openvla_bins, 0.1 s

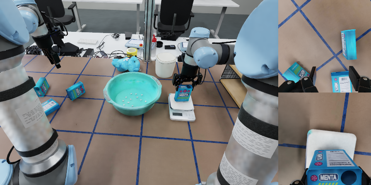R 245 -15 848, -2 74 67, 100 -3 6, 81. L -455 -153 851, 4 71 71, 74 45 -49, 61. Camera 674, 1 -74 -67

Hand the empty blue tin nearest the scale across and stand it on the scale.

128 128 128 128 128 128 118 126 131 131 128 128 128 177
